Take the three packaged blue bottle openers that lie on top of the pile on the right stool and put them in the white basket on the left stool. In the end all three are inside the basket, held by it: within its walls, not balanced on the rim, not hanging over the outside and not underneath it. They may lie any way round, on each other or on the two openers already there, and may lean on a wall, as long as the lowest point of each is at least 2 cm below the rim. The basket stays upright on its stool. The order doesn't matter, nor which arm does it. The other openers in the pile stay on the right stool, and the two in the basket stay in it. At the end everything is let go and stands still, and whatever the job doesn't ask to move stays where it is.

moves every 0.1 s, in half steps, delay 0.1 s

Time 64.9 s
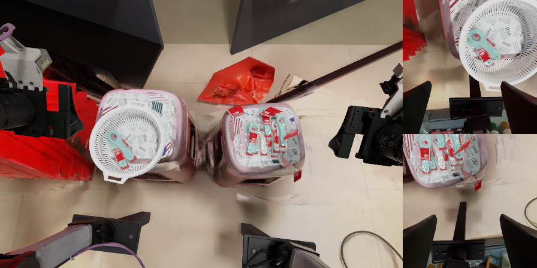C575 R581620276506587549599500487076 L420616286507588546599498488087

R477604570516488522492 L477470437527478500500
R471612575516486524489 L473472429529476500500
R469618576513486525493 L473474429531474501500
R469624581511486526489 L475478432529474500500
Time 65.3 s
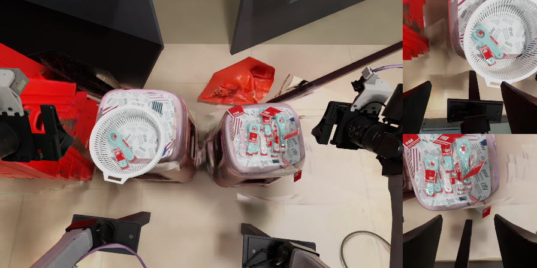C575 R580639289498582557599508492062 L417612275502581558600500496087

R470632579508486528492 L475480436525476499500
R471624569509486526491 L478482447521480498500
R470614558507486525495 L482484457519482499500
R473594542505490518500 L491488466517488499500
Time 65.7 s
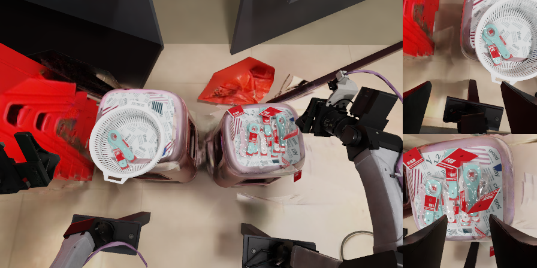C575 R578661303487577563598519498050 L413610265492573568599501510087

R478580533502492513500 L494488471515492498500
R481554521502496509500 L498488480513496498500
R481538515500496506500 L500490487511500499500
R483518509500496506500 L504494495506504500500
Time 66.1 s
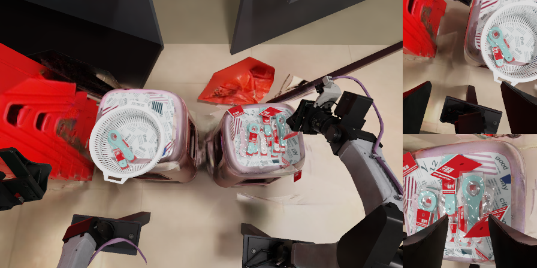C575 R577674308482575563597523500049 L411608259487568573598500517087

R486508506501496504500 L505494497506504500500
R488502507503496505500 L505494497504504499500
R488500507503496503500 L505494497
R488500507 L504494499
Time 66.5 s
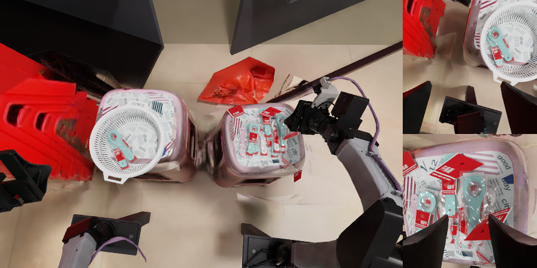C575 R577676309481576563597524500049 L411608259488567573599499517087

R488502505 L504494499
R489502503 L502494499
R491502502 L502494499
R496502501 L500496500
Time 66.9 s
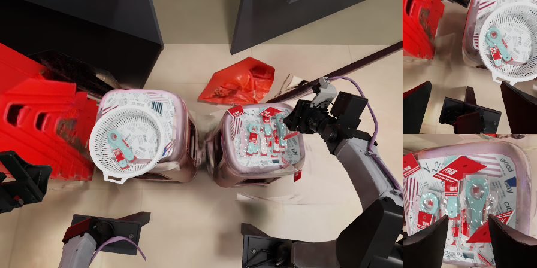C575 R575676309480575563597525502049 L411608259489567574599499516087

hold
hold
hold
hold
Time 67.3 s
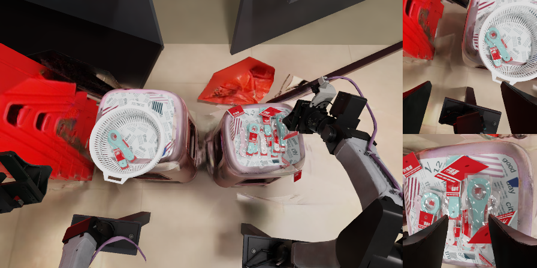C575 R575676309479575563597525502049 L411608259489566574599499515087

R502514499
R502528499500498500500
R500552494498496501500
R501564490497494503500
R502564486493496502500
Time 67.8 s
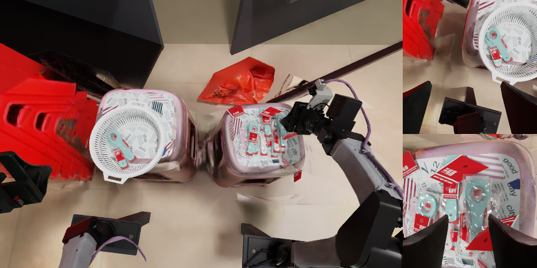C575 R575681310478574563597526503049 L411608259489566574599499515087

R503558484489496501500
R504542487490496499500
R507532490492498498500
R507524492494498498500
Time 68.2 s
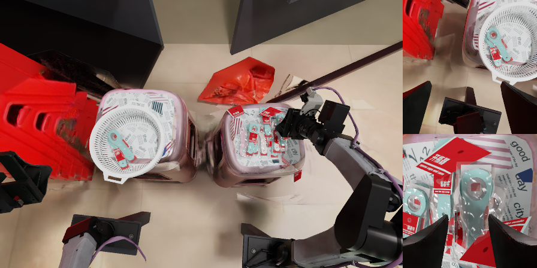C575 R573691307475578558596528503049 L411608259489566574599499516087

R509522492
R508516494
R508510494
R507506496
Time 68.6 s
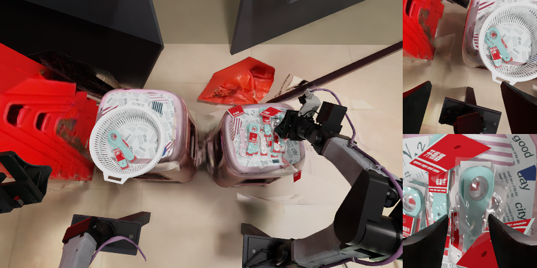C575 R573694306475578557596529503049 L411608259489566574599499516087

R509502498
R509502498
R509500498
R509500498
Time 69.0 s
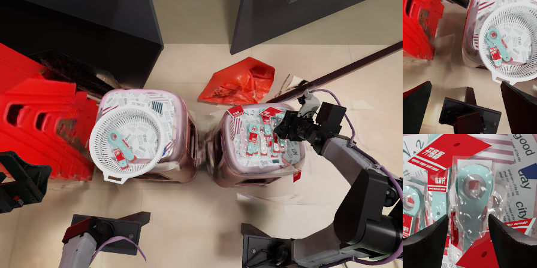C575 R573694306475579556596529503049 L411608259489566574599499516087

R506500500
R506500500
R506500500
R506500500
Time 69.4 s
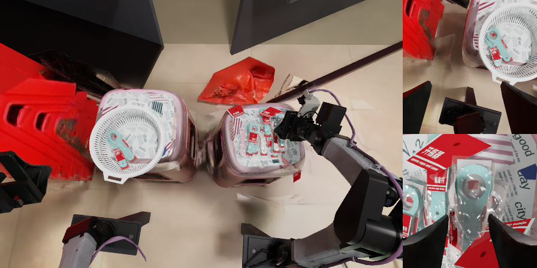C575 R573694306475579556596528504049 L411608259489566574599499515087

hold
hold
hold
hold
R500500500498500499460
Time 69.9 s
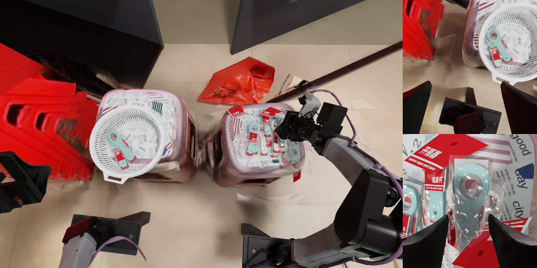C575 R574694306475579556596528504049 L411608259489566574599499515087

R500500500498500499460
R499498502500500500469
R501496504500500500474
R501496504500500500474
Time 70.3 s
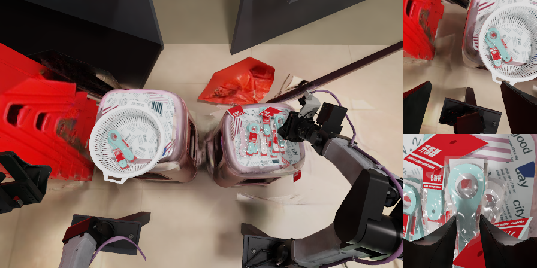C575 R574695305475579556596528503027 L411608259489566574599499515087

R501496504500500500474
R501480511506500500490
R502464515511500499490
R502430521520500498490
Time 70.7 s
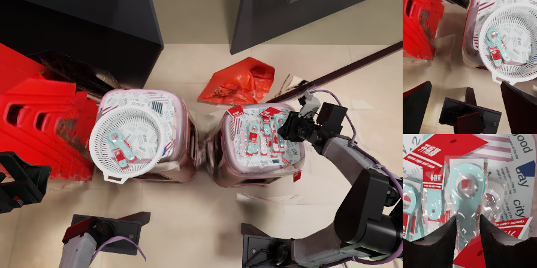C575 R574695305475579555596528503027 L411608259489566574599499515087

R504396528528500496490
R484352531540496493490
R463328526544492492490
R415346506532484491490
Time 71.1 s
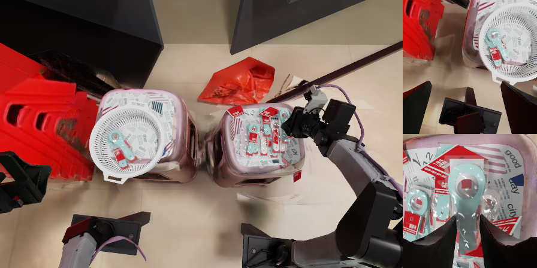C575 R575682309477573564597524506027 L411608259489566574599499515087

R369378483517476493490
R346408470507474492490
R352414470505476489490
R361406475508480486490
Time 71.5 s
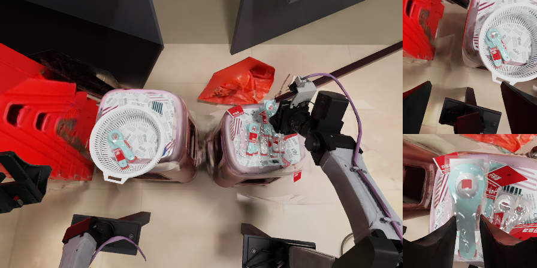C575 R554666306470570565595519524027 L411608259489566574599499515087

R363396482513480485490
R365390484517482486490
R365392482516482488490
R366396480514484489490
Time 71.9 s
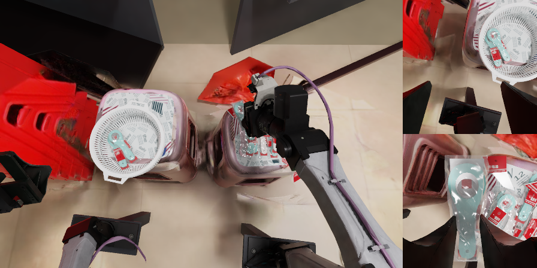C575 R529655301464573558591513540027 L411608259489566574599499515087

R364400480514484489490
R357416482512482489490
R355442481508482488490
R352464478503480489490
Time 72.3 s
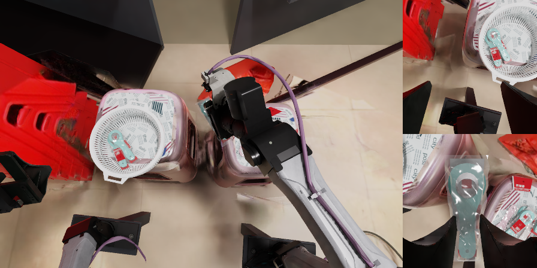C575 R504640297459573555583505555027 L411608259489566574599499515087

R352472478503480490490
R348480479504478495490
R346490478503476497490
R356500477502476499490
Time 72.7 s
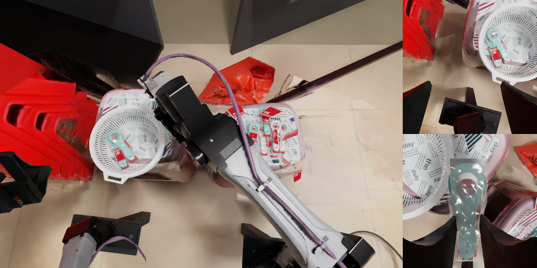C575 R478638293456576547573501568027 L411608259489566574599499516087

R367506478501478498490
R391506482501482498490
R407502484502484501490
R433496488503488503490
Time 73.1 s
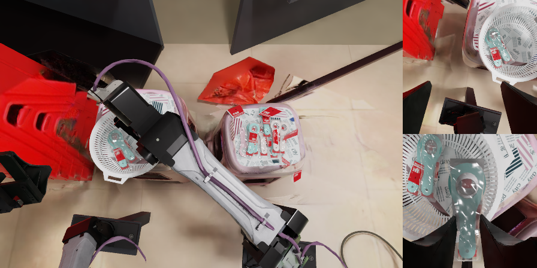C575 R457641290452579539564501577027 L411608259489566574599499515087

R449492489503490503490
R469490491503494503490
R480490492503496503490
R486490490
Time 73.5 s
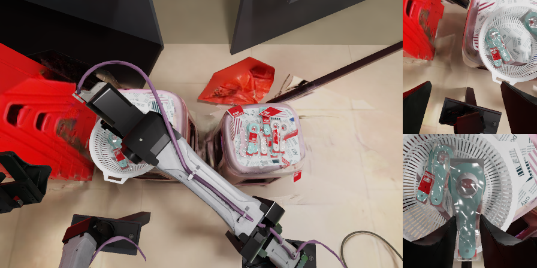C575 R451642290451579538561500579027 L411608259489566574599499515087

R486490490
R486490490
R486490490
R488492492
R493496496
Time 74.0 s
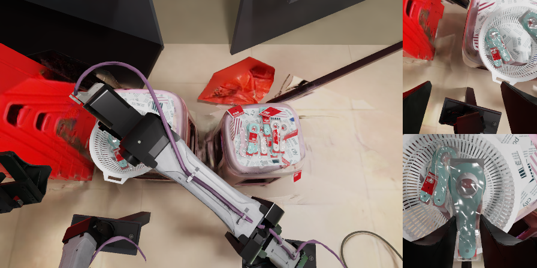C575 R450641289450578538560500580027 L411608259489566574599499516087

hold
hold
hold
hold
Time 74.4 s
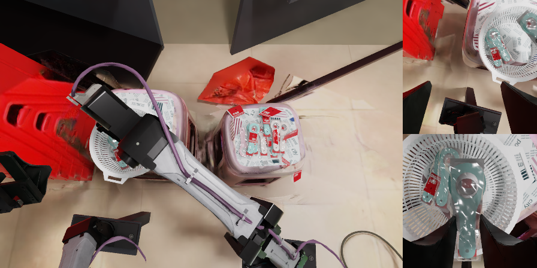C575 R449641288449578537560500580027 L411608259489566574599499516087

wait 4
R498516499499500498490
R494530500497500495490
R488558498494498492490
R482582499493498489490
R482594497491498487490
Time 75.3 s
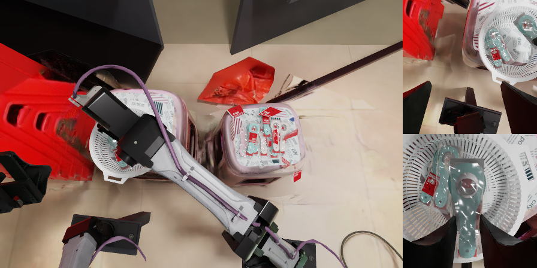C575 R448645288451579536559500580027 L411608259489566574599499516087

R487604494488498484490
R495600494488498484490
R501590498490500484490
R503568497493500489490
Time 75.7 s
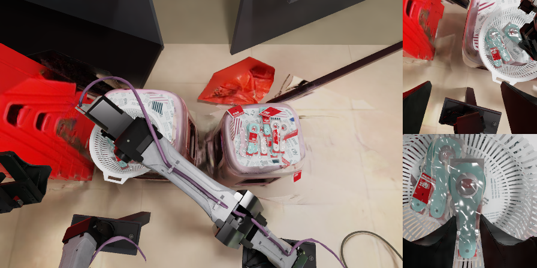C575 R446660288456584531558500581027 L411608259489566574599499516087

R503556497495500490490
R506550495494500492490
R506550495494500492490
R506538495496500493490
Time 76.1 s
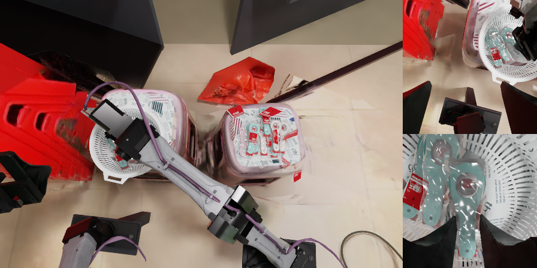C575 R446666288459587529558501581027 L411608259489566574599499516087

R506528495495500494490
R506522495
R506518495
R506514495499500498516
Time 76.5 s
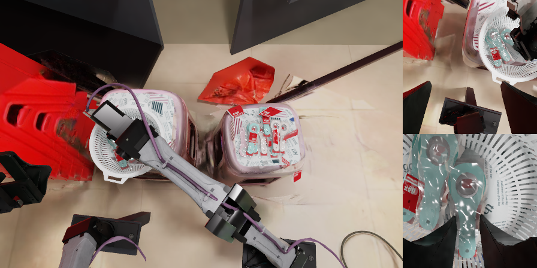C575 R446669288460587528558501581027 L411608259489566574599499516087

R506514495499500498516
R506510495499500498514
hold
hold
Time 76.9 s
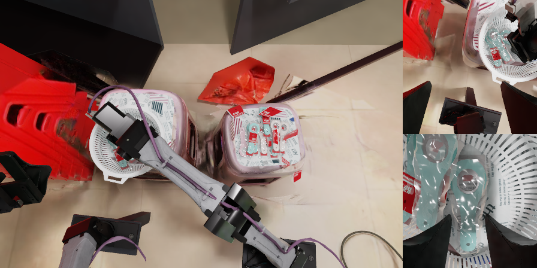C575 R446671288462588527559501581041 L411608259489566574599499516087

hold
R500494500
R498492501
R498490501
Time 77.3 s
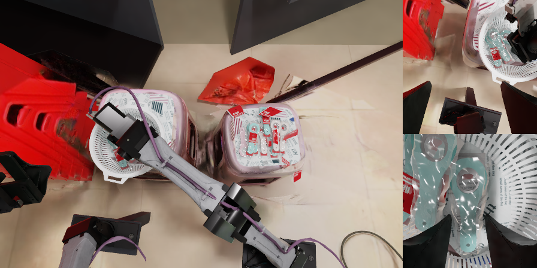C575 R447672287462589527558501581041 L411608259489566574599499516087

R498492501
R498492501
R498492501
R499492502
R499492502
R499492502
R499492502
R499492502
R499492502
R499492502
R499474502503500503500
R500456500506500506500
R500414500511500514500
R502374499515500519500
R523348501520502525500
R544344501521504527500
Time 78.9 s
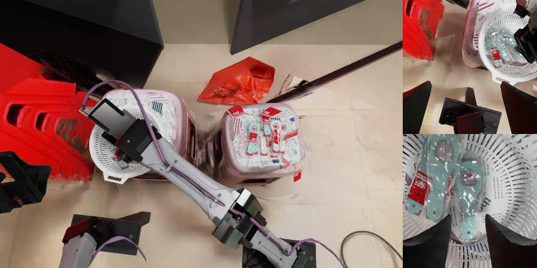C575 R446659288455584532558500581041 L411608259489566574599499516087

R599394511512516516500
R641448524503528505500
R676506541495540496500
R682536547492546493500
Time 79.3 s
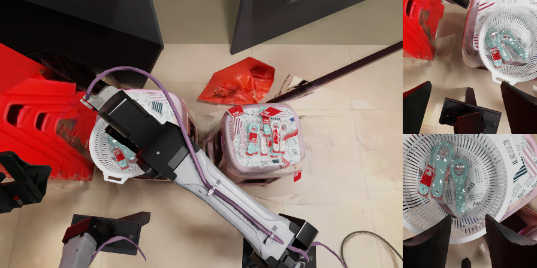C575 R460638288448574543563500577041 L411608259489566574599499516087

R678554539491552495500
R673558536492558500500
R670568531493564504500
R670576531492570506500
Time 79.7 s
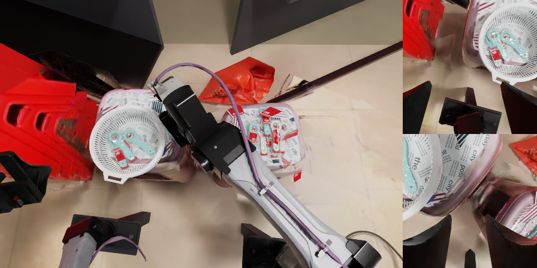C575 R488644294461575554581500558041 L411608259489566574599499516087

R668590526489572507500
R664598525489574507500
R661604520489574507500
R661604520489576507500
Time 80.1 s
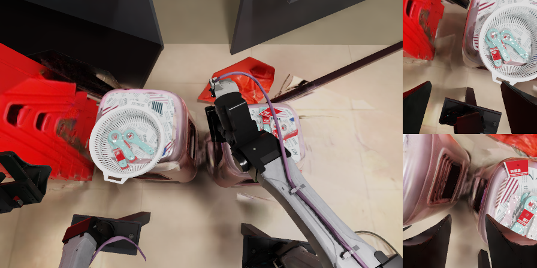C575 R514656299479574564597505526041 L411608259489566574599499516087

R648602514489572507500
R636600512491570508500
R607598505492550506500
R588604499489534503500
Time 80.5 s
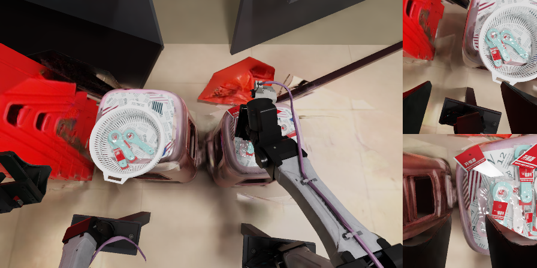C575 R536667303499573568599510491041 L411608259489566574599499516087

R563600492485518502500
R546588487484510499500
R527564485485506500500
R515550484487504500500
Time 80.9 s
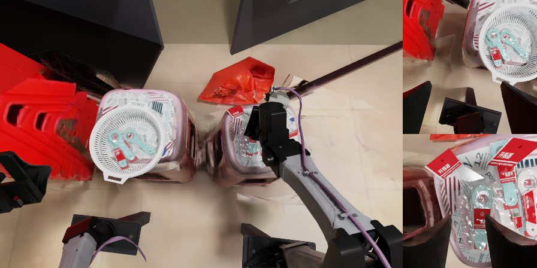C575 R544676304505573568598511481041 L411608259489566574599499516087

R511544485487502500500
R511544485487502500500
R511544485487502500500
R511544485487502500500
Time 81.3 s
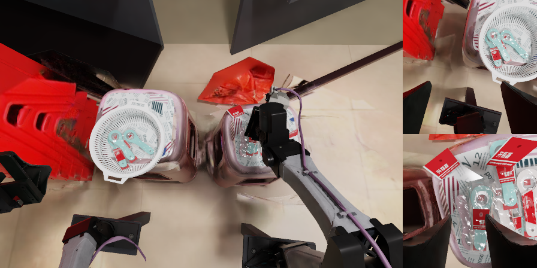C575 R545677304505573568597511480041 L411608259489566574599499516087

R508536486489502501500
R505520491493502502500
R501506498
hold
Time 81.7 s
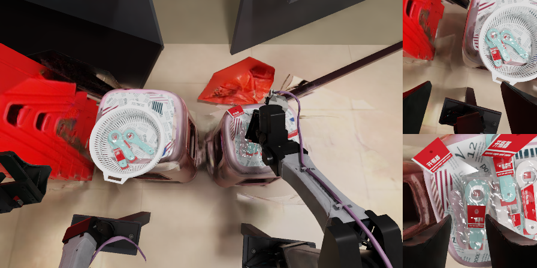C575 R546681303506576564597510479041 L411608259489566574599499516087

hold
hold
hold
hold
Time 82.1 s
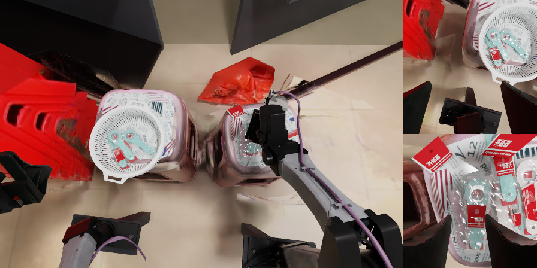C575 R546682302506577564597510479041 L411608259489566574599499516087

R501518496494500498500
R502534492490500497500
R504552487484500497500
R505558485482500497500
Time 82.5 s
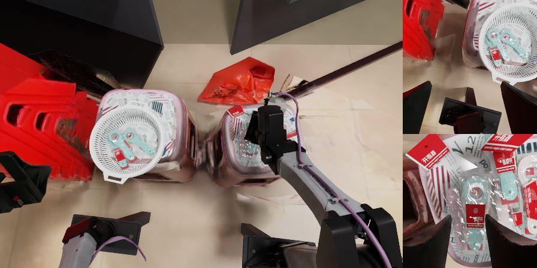C575 R546686301506579561597509479041 L411608259489566574599499516087

R505550485484500497500
R502540488488500498500
R500526494492500500500
R500522494494500498500
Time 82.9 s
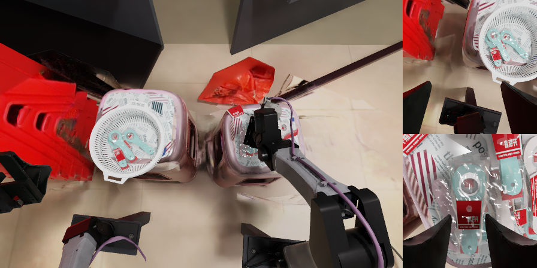C575 R547694298508584553597505478041 L411608259489566574599499516087

R501512498
R499504502
hold
hold
